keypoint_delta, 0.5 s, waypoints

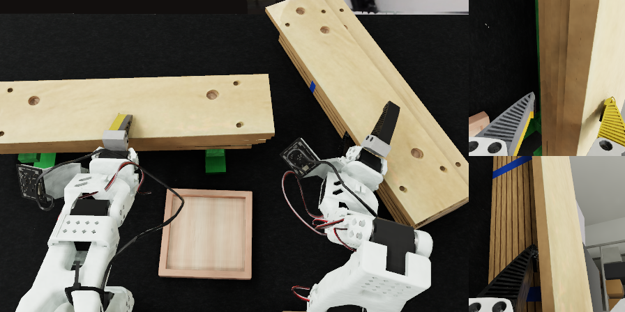R 186 482 272, 25 26 93, 44 -89 14, 64. L -120 483 238, 1 70 72, 1 -72 70, 49. Camera 573, 3 90 43, 100 -3 0

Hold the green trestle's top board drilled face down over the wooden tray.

R486517497482501503505500501 L501502471499485505500479528
